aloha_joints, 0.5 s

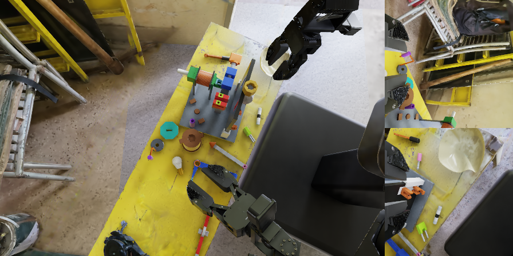R joints -43 -66 61 -138 58 -57 56, 244 -127 171, 14 28 -95, -62 77 13, 34. L joints 45 115 -31 -140 39 -36 63, 304 251 237, 87 -24 -42, -35 -91 -20, 36. Camera 314 268 913, 9 -18 -98, -90 -44 0
[0.793, 2.005, -0.540, -2.449, 0.676, -0.630, 1.102, 0.43, -0.758, -1.147, 1.058, -2.405, 1.004, -0.988, 0.984, 0.41]

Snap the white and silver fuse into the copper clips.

[0.793, 2.067, -0.556, -2.434, 0.691, -0.673, 1.106, 0.44, -0.817, -0.935, 1.117, -2.338, 1.277, -1.296, 0.778, 0.42]
